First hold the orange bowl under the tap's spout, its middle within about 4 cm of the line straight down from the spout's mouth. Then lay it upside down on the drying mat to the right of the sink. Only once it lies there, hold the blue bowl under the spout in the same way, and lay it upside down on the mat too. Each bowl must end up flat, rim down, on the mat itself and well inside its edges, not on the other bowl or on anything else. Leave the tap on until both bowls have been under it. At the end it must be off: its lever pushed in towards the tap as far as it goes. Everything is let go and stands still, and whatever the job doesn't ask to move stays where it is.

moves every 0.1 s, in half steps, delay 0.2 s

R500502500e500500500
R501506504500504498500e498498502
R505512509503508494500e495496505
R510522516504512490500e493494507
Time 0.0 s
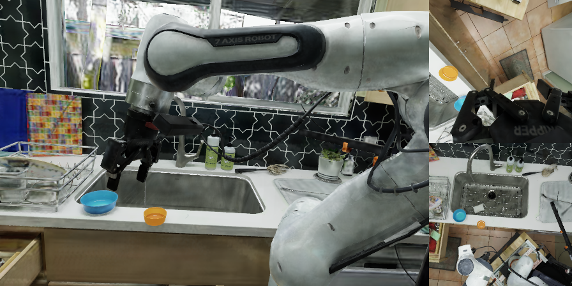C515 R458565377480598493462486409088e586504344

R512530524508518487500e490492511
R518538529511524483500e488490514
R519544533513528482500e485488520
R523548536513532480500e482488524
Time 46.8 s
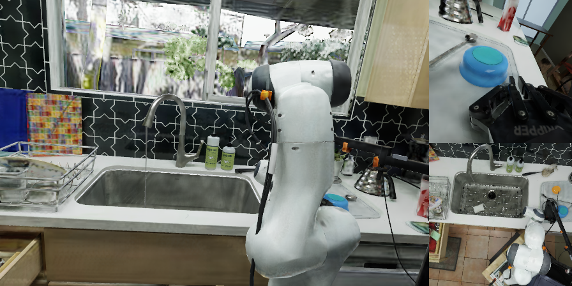C515 R627615479592539503515472405012e546502398

R356442514503472494500
R353440522506466501500
R358440528508462503500
R365442536507458507500
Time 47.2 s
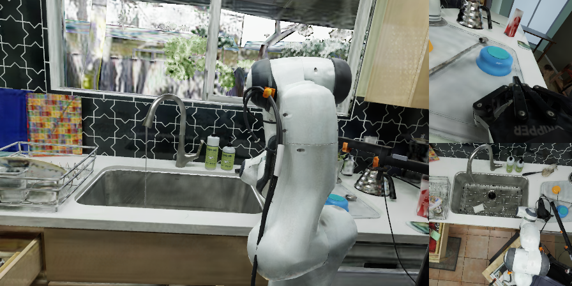C515 R612611483593535511522471407000e545500394

R370444540505456507500
R371446547505456507500
R371450551503454507500
R371456559501454506500
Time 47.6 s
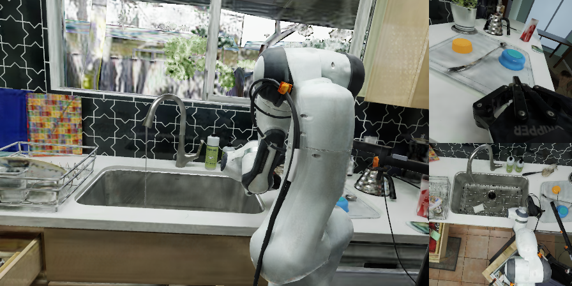C515 R588603490587537532542477412000e547497385

R370462565501452508500
R371466575499452508500
R372466583498454510500
R370466591498454510500
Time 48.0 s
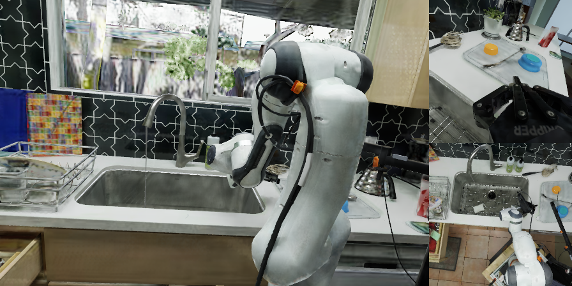C515 R572598498579538547557480420000e548496380

R370466595499454508500
R369468599501454506500
R371472601501454506500
R369476603499454506500
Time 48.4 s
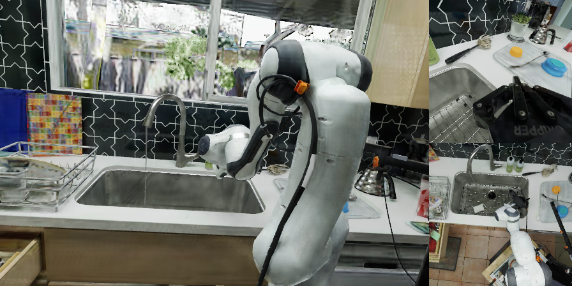C515 R553593509565542563573485433000e548496380

R368478605499454504500
R366478605499454504500
R366478607502454502500
R368480609501454504500
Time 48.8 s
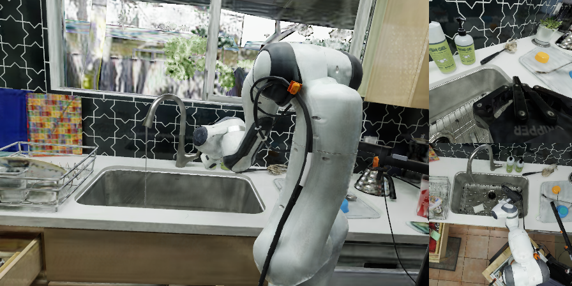C515 R535589521549545575586491449000e544497383

R371482613499454504500
R380484623499452504500
R390486631497452504500
R405492629497456504500
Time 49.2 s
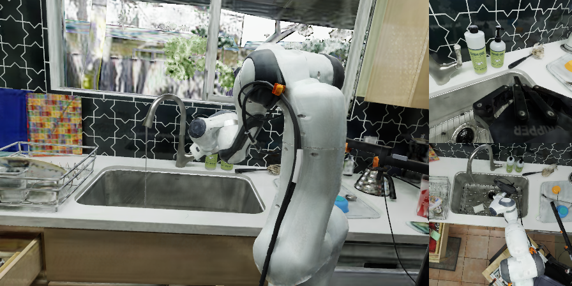C515 R516585534530546583595497468000e539499389

R416496622498460502500
R434502599498470500500
R446504576498476500500
R462506551498482498500
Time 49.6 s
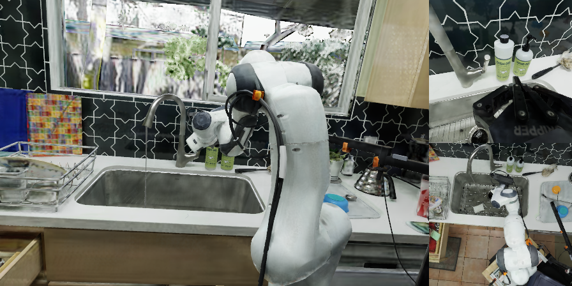C515 R503582549512548587599501485000e533505399

R473504530498486498500
R481502517498490498500
R484502510498492498500
R487502508498492498500
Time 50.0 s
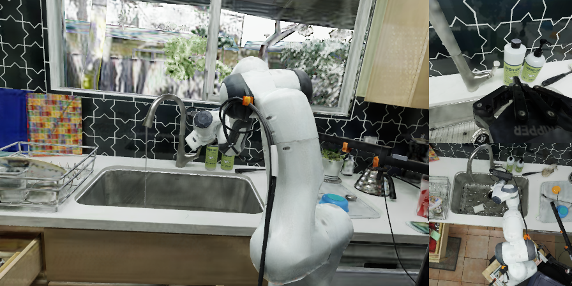C515 R499582556507548587600502491000e530509405

R487504506499492496500
R491504507498492498500
R493504505
R497504504
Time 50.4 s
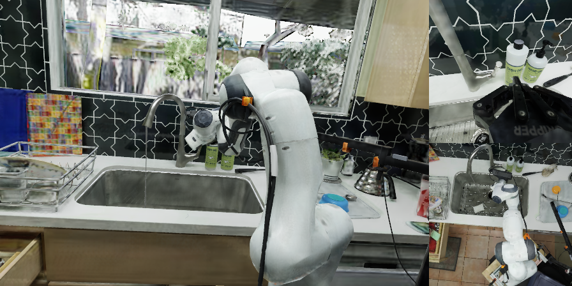C515 R498582557506549587600501493000e530509406

hold
hold
hold
hold
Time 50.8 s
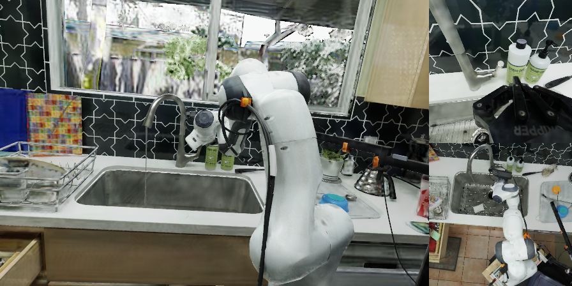C515 R497583557504549587600500495000e530510407

hold
R499502518
R498506536
R498510554
R496516564
R493520570
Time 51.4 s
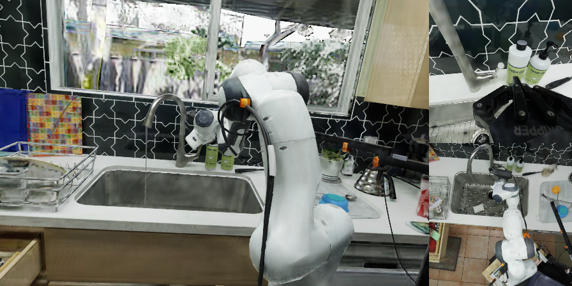C515 R498582559504549587600501495000e530511408

R491520569
R492514553
R486510540
R479504529
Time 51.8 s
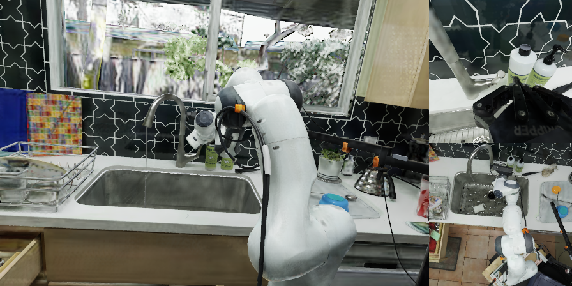C515 R498585568505549587600500494000e528516414

R473500520
R472498514
R474500510
R476500510
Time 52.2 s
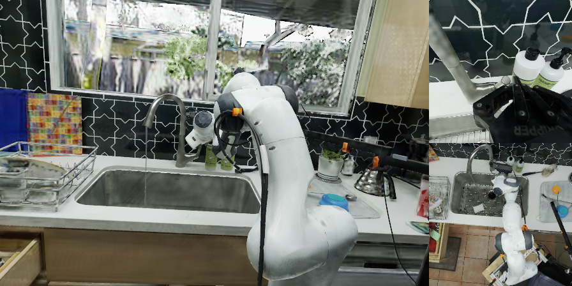C515 R495585572504549587600501495000e528519418

R474500508
R472502508
R473502506
R473502506
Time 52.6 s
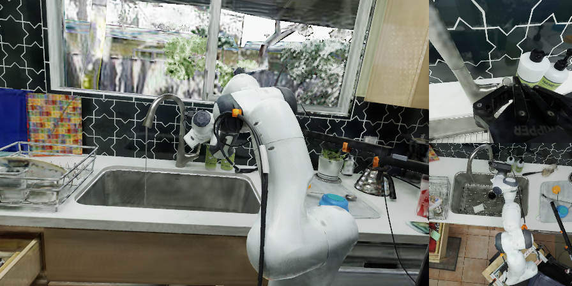C515 R493585573503549587600501496000e528520418

R479502505
R483502503
R488502502
R488502502
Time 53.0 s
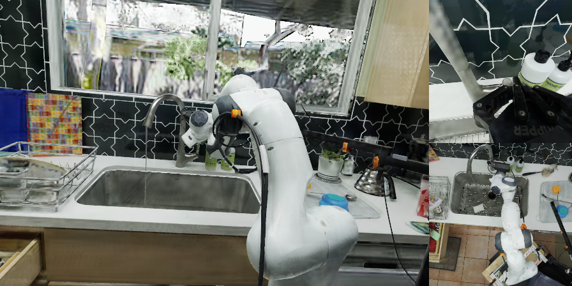C515 R491585574503549587600501496000e527521419

R486502500
R486502500
R486500500
R486500498
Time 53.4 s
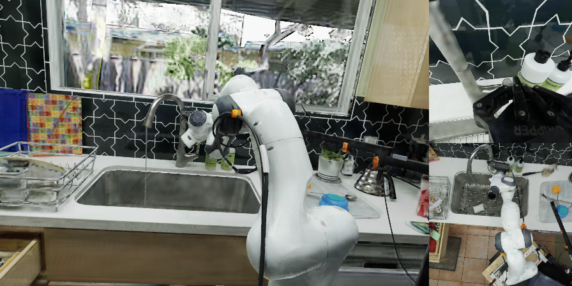C515 R491585574505549587600500494000e527521419

R486500498
R486500498
R486500498
R486500498
R486500498
R499500492
R514500488
R521494459
R529488432
R534480398502500502540
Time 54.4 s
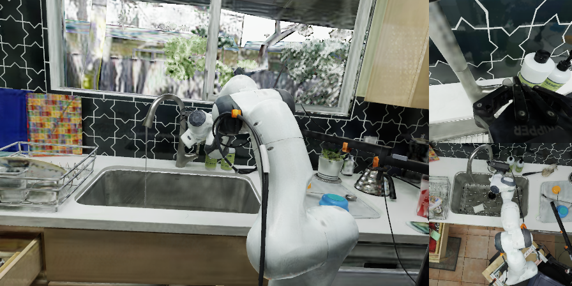C515 R491585574505549587600500494000e527521419

R540474373500502502540
R544472363497502504540
R548474364495504505540
R556484385495506505540
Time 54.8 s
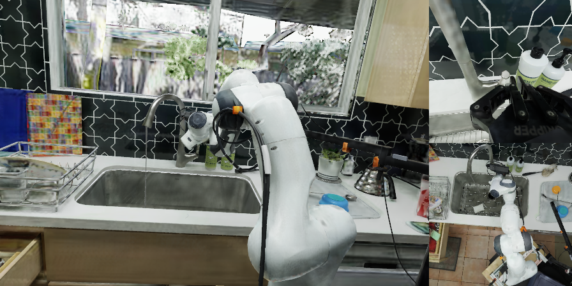C515 R491583566504547588600498496017e527516414

R561492406495508503540
R559500432498508502540
R552504451498508502539
R548506463498508502530
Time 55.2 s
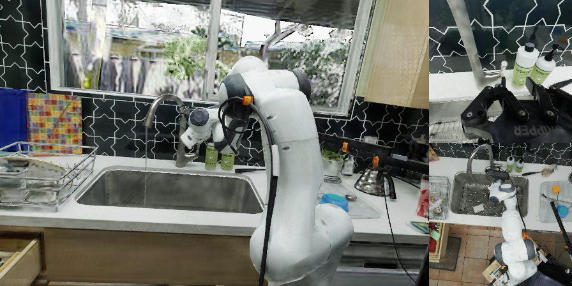C515 R492580555502548588600499498053e530509405

R545506471498508502521
R543504472500508502512
R543502472500508502500
R537502473500506502500
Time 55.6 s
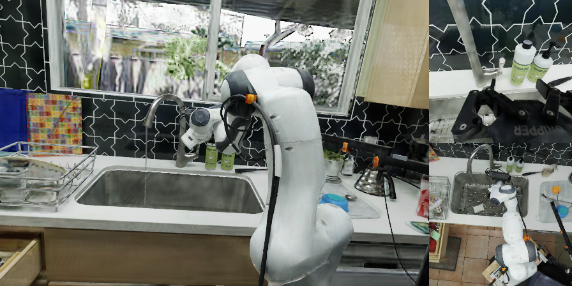C515 R493580553503548588600499497088e531507402

R528504478
R515506484
R505506493
R498506500
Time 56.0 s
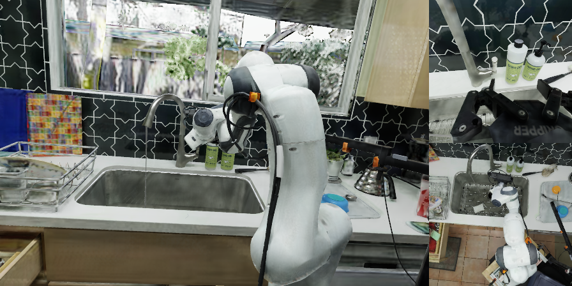C515 R498579549505548588600500495088e533505400

R495504505
R495502507
R497500508
R497500508
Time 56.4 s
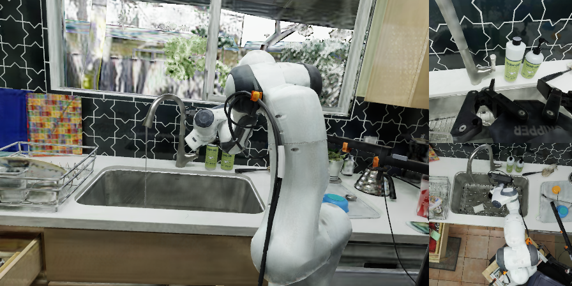C515 R498580548505548587600500494088e533505399

R497500508
R497500508
R497500508
R497500508
R497500508
R499502508
R499502506
R499502504
hold
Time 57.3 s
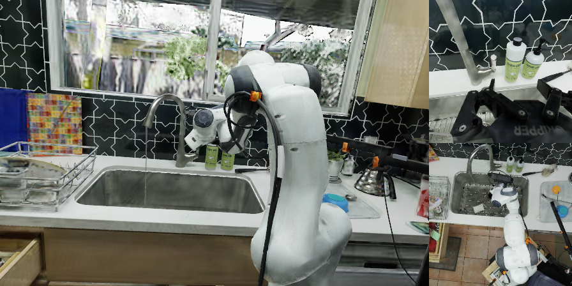C515 R498580549505548588600500495088e533505400

hold
hold
hold
hold
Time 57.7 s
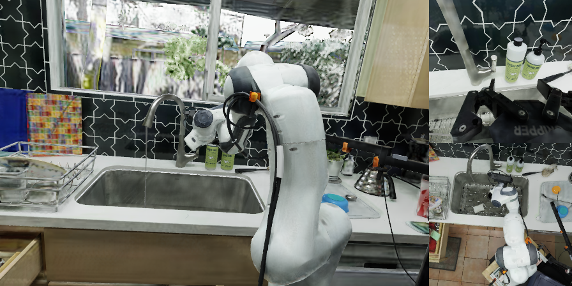C515 R498580549505548588600500495088e532505400

hold
hold
hold
hold
